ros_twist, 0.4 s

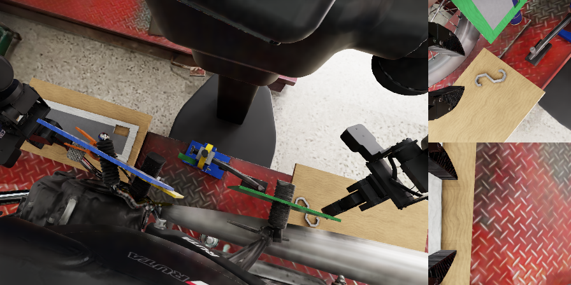R 285 -449 133, 34 1 -94, 2 -100 0, 105. L 204 335 260, 40 -8 -91, -56 76 -31, 50. Camera 246 31 926, -16 -5 -99, -30 95 0

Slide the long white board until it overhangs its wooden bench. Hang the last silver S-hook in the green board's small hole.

right_twist: {linear: {x: -0.003, y: -0.005, z: -0.001}, angular: {x: -0.01, y: 0.00, z: 0.01}}
right_gripper: {position: 0.104}
left_twist: {linear: {x: 0.069, y: 0.049, z: -0.196}, angular: {x: 0.52, y: 0.23, z: 0.35}}
left_gripper: {position: 0.051}
